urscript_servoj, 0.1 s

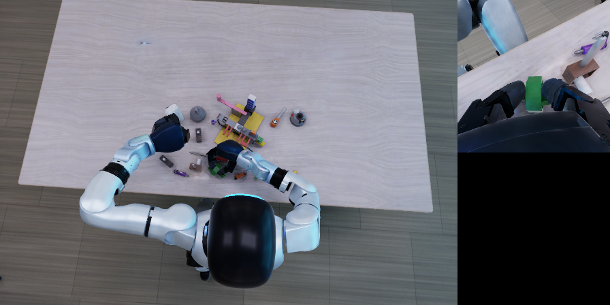R joints -44 -21 62 9 -13 10 6, 193 75 41, -60 41 -69, 57 82 -1, 17, tips -16 78 126, -15 102 124, -51 51 53. L joints -70 103 -85 -15 67 -5 43, 295 213 187, 71 17 -68, 4 -98 -20, 27, tips 3 65 126, 3 99 132, 43 43 56. Camera 31 27 996, 23 1 -97, 3 -100 0
servoj([-0.7716, -0.3728, 1.0882, 0.1524, -0.2211, 0.1791, 0.1100]) # right
rq_move(210) # right
set_thumb([-0.016, 0.078, 0.126]) # right
set_index([-0.015, 0.102, 0.124]) # right
set_middle([-0.051, 0.051, 0.053]) # right
servoj([-1.2299, 1.7911, -1.4787, -0.2578, 1.1733, -0.0813, 0.7529]) # left
rq_move(181) # left
set_thumb([0.003, 0.065, 0.126]) # left
set_index([0.003, 0.099, 0.132]) # left
set_middle([0.043, 0.043, 0.056]) # left

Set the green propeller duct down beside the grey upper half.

servoj([-0.7788, -0.4032, 1.0623, 0.0291, -0.2114, 0.2688, 0.1579]) # right
rq_move(255) # right
rq_move(168) # left
set_thumb([0.002, 0.066, 0.126]) # left
